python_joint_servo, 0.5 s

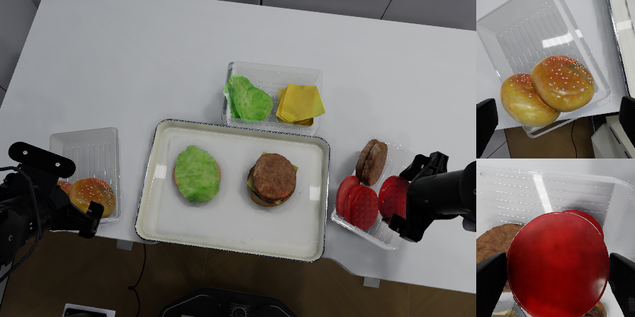R joints 7 90 -71 9 68 109, 311 -237 124, 12 13 -98, -95 30 -8, 81. L joints 5 59 -49 1 63 17, 224 316 153, 37 10 -93, -18 -97 -17, 99. Camera 142 17 755, 30 5 -95, 15 -99 0
right.servo_j([0.126, 1.570, -1.232, 0.154, 1.187, 1.911])
right.gripper.move(0.081)
left.servo_j([0.093, 1.032, -0.863, 0.012, 1.104, 0.290])
left.gripper.move(0.099)

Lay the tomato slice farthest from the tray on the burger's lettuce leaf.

right.servo_j([0.345, 1.586, -1.278, 0.045, 1.167, 1.835])
right.gripper.move(0.076)
left.gripper.move(0.100)
